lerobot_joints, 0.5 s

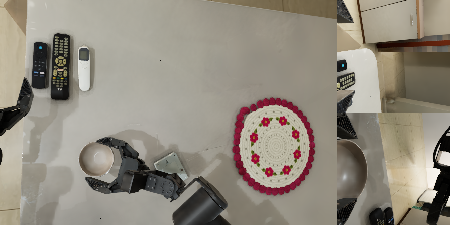R joints -6 -40 34 -125 -16 36 33, 364 25 101, 24 82 -52, 96 -27 2, 99. L joints -2 9 0 -118 8 43 -6, 588 223 176, 95 -14 -29, -15 -99 0, 108. Camera 445 3 853, 6 -27 -96, -2 -96 27
{"right_j1.pos": -5.6, "right_j2.pos": -39.9, "right_j3.pos": 33.5, "right_j4.pos": -125.3, "right_j5.pos": -16.5, "right_j6.pos": 35.8, "right_j7.pos": 33.4, "right_grip.pos": 92, "left_j1.pos": -2.1, "left_j2.pos": 8.9, "left_j3.pos": -0.1, "left_j4.pos": -118.5, "left_j5.pos": 7.6, "left_j6.pos": 42.9, "left_j7.pos": -5.8, "left_grip.pos": 100}

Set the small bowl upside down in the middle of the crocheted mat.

{"right_j1.pos": -12.0, "right_j2.pos": -60.5, "right_j3.pos": 20.7, "right_j4.pos": -141.6, "right_j5.pos": -24.5, "right_j6.pos": 61.2, "right_j7.pos": 43.2, "right_grip.pos": 82, "left_j1.pos": -2.1, "left_j2.pos": 8.9, "left_j3.pos": -0.1, "left_j4.pos": -118.5, "left_j5.pos": 7.6, "left_j6.pos": 42.9, "left_j7.pos": -5.8, "left_grip.pos": 100}
